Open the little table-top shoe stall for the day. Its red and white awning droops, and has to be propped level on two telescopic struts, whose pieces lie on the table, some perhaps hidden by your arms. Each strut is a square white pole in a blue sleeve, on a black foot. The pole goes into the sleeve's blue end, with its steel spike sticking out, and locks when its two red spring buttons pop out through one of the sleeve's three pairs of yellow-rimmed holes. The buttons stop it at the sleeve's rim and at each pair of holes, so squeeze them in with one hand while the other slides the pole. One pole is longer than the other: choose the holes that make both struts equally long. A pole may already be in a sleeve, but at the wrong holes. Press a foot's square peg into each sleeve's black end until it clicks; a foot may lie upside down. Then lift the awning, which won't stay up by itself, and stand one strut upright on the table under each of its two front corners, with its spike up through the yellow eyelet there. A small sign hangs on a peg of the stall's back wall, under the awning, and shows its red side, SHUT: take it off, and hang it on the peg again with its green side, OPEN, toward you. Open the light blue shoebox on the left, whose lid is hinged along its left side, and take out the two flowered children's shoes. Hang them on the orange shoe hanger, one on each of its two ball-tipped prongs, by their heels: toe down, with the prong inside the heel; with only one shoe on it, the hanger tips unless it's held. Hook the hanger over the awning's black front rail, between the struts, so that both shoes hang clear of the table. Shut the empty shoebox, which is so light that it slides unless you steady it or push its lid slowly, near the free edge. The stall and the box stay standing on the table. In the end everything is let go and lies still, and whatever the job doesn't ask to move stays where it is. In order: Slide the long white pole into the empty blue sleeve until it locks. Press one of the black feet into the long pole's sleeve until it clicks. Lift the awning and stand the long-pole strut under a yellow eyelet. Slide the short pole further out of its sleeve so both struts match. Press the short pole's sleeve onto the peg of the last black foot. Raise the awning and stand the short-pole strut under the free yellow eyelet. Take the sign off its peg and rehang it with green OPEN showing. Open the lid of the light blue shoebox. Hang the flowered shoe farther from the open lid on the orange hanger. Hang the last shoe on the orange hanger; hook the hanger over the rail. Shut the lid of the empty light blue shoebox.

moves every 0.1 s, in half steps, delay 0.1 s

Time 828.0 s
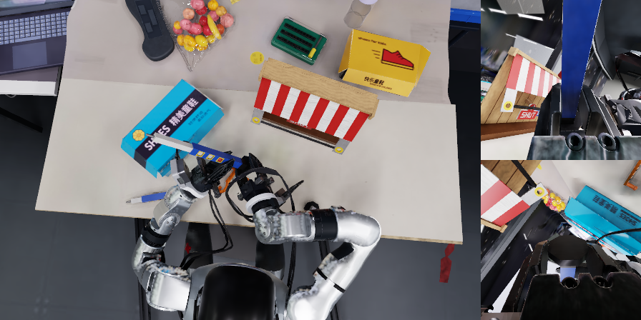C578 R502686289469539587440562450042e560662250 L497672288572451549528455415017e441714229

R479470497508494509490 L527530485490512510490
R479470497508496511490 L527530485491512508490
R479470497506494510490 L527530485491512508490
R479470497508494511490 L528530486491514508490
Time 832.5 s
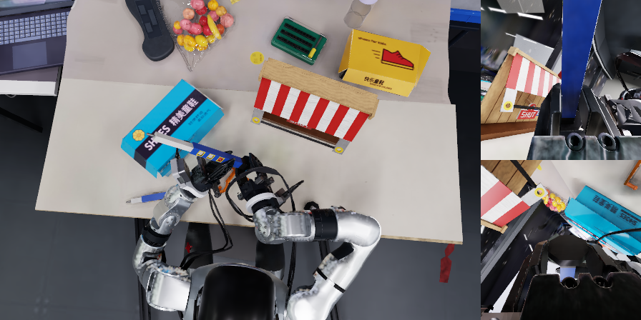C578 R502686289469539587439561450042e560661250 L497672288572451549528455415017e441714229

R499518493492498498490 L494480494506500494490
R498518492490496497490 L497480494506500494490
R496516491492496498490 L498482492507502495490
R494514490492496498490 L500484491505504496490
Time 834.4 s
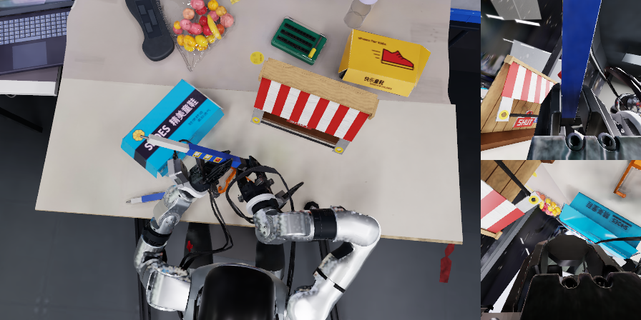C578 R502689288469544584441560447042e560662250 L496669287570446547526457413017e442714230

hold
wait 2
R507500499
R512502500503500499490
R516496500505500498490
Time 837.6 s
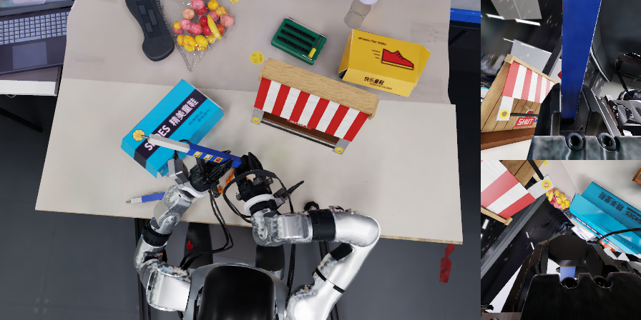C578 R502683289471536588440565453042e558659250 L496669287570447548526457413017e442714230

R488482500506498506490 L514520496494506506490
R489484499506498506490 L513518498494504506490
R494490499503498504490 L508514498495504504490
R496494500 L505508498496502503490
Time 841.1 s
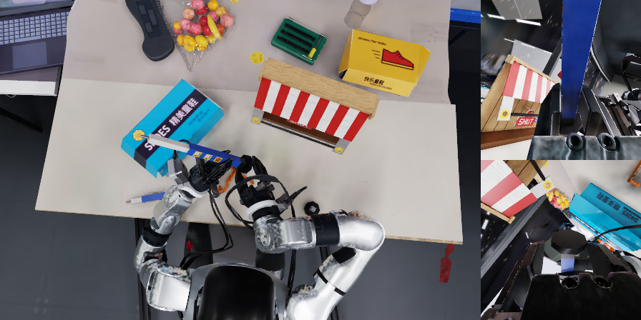C578 R505681284470539587440563451047e562658247 L496669287570447548526457414017e442714230

R553530507477490517500
R547526518483490514500
R546520521486490513500 L500512504501498507490
R548522525482488515500 L501524510499494513490
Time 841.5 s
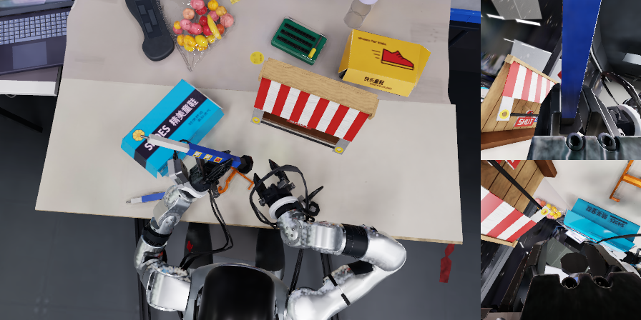C578 R514688285464548580437550441046e573663238 L496669287570447548526457414017e442714230

R549520527485492514500 L500526512500494516490
R548516529487490515500 L504540518498490524490
R549520527484490516500 L505554524498488531490
R552518527485494514500 L503554523497488530490
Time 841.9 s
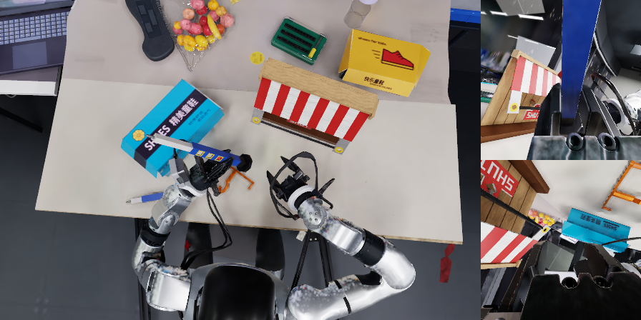C578 R522694288455555570436535431046e578667230 L496673289573454551533460415017e441714230

R527504517475518536500 L503560527497486535490
R508496509459544560500 L504568530498484540490
R497494501444562579500 L504580534497482546490
R495492497439566585500 L503580536499482547490
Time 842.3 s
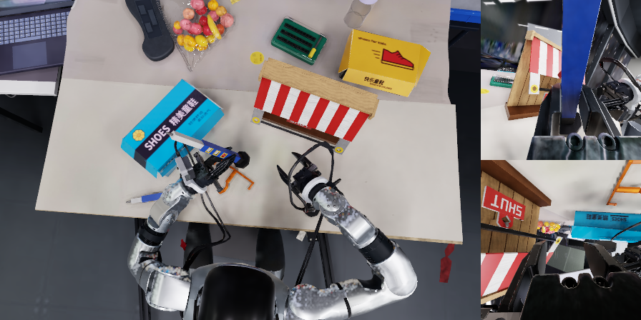C578 R528697291452557567418499442046e580669226 L498686294577474558550467420017e439712230

R495492497439568587500 L503578536499482547490
R494490499439568587500 L503574536499482547490
R496490500440570586500 L502572533500482546490
R497488501440570586500 L499570534500482546490
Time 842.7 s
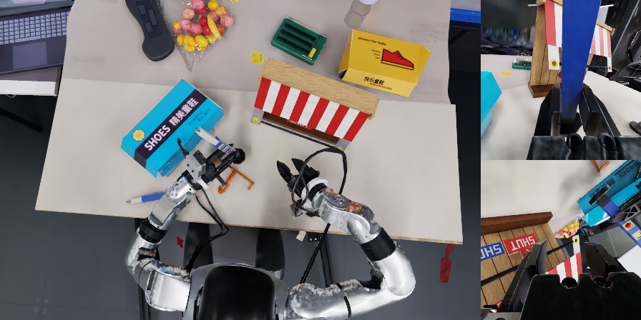C578 R528697291452558566415450482046e580672226 L499698299576494565563479425017e438711232

R497490501440570586500 L498568531499482543490
R496490500440570586500 L498564531500484541490
R498490499439570585500 L498550524499488530490
R499492497439570585500 L496538516501492519490
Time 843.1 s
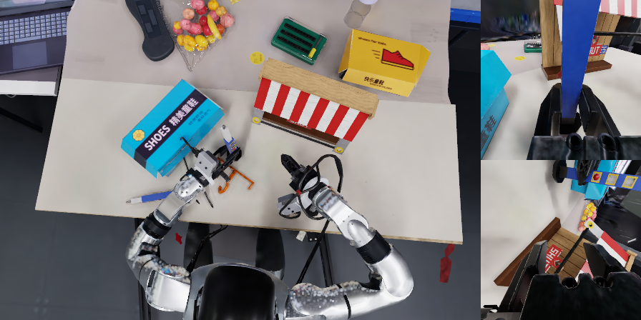C578 R528696292452557567460418542046e580675225 L500711303569514571572496431017e439710234

R501496498437570584500 L497526510502496508490
R499498497437570584500 L496520507
R502500497437570584500 L497518505
R505502496438570582500 L496518503
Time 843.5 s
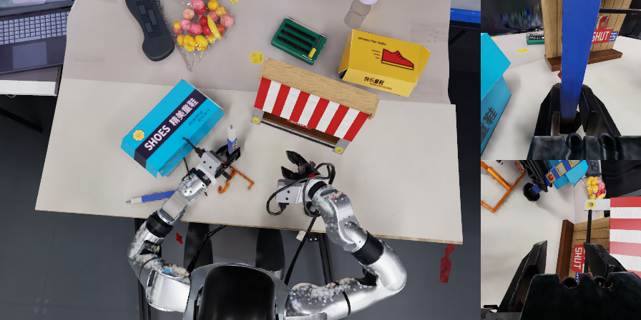C578 R528695292451557566524436573046e578681229 L499715304567515572573499432017e440711235

R507502495437570579500 L496518503
R508504493435568578500 L495520502
R509512500465554558500 L495520502
R510520506497542535500 L495520502495498504490
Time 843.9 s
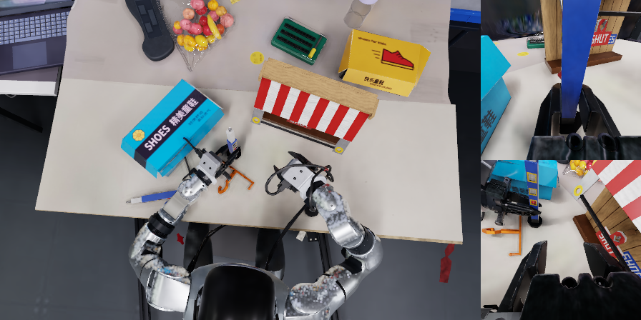C578 R527696292449555566573486567046e571691235 L500714304568512573573499432017e440712234

R513522514521536519500e485568462 L495520502495498504490
R504514521530532517500e492558449 L495520502495498504490
R496508523533530519500 L496520500494498506490
R487506523535528520500 L494520499493498505490
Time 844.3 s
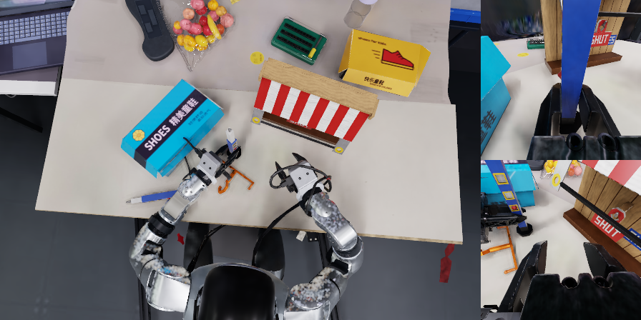C578 R529702295459544580586488550046e566703231 L500714305568511573573499432017e440712234

R495506525535532520490 L496518500494498503490
R494502527534530517490 L496518500494498503490
R492498526532528516494 L496518500495498504490
R494498522529524514500 L494518499494498506490
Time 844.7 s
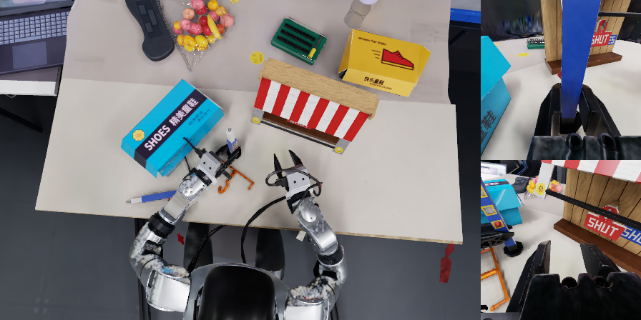C578 R529705299473525593595492530037e560712223 L500714305568511573573499432017e440712234

R493498517524520511500 L496518500495498504490
R492494507517510507500 L496518500495498504490
R490494506515508506500 L496518500495500504490
R492498507514510508500 L496518500494500503490
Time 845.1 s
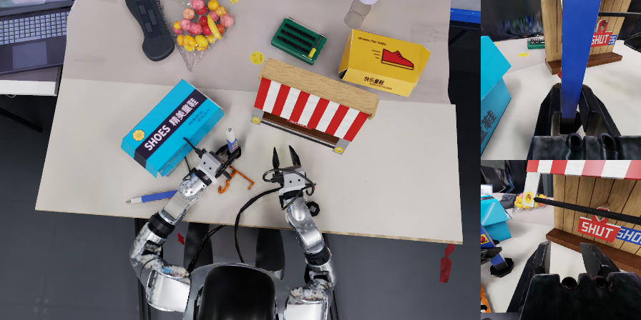C578 R529706303484512598598496517037e554717220 L500714305568511573573499432017e440712234

R490500510517514510500 L496516500494498503490
R491498508516512509500 L494516499493498505490
R489494503513506505500 L496518500494498506490
R489492499508500502500 L496516500495500504490
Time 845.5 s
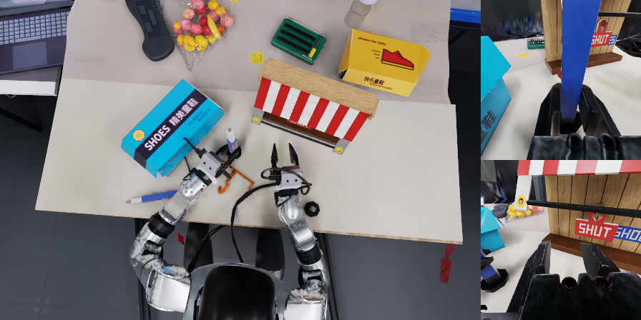C578 R530707305492505600600499508037e551718219 L500714305567512573574500432017e440712234

R489492496 L494516499495500504490
R487492495 L494516499495500504490
R487492495 L494516499495498504490
R487492495 L494516499495498504490
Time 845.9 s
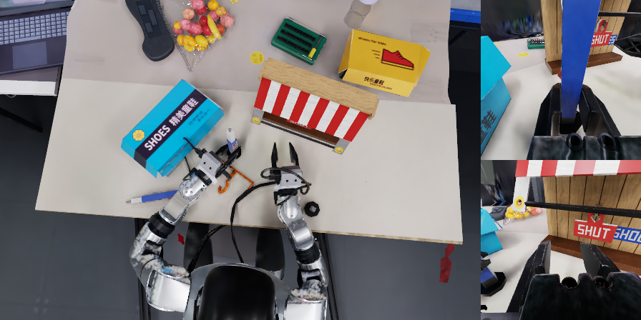C578 R530707305492504600600499508037e551718219 L500714305567511573573500432017e440712234

R490492494 L494516499495498504490
R493494496 L494518499494500503490
R497498498 L496518500494500503490
L494518499494498503490
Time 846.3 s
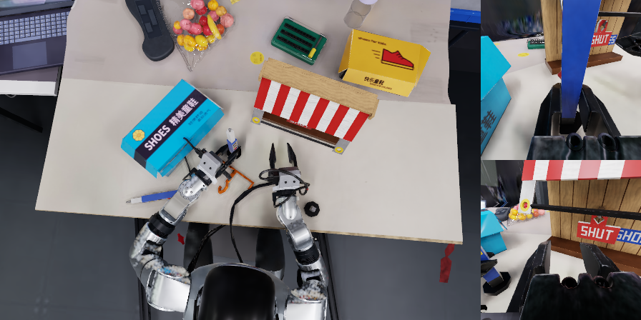C578 R528706305491503600600499509037e550719219 L500714305567511573573500432017e440712234

L494518499495498504490
L494516499495498504490
L494516499495500504490
R495494520 L494518499494500503490
R493486542 L494518499494498503490
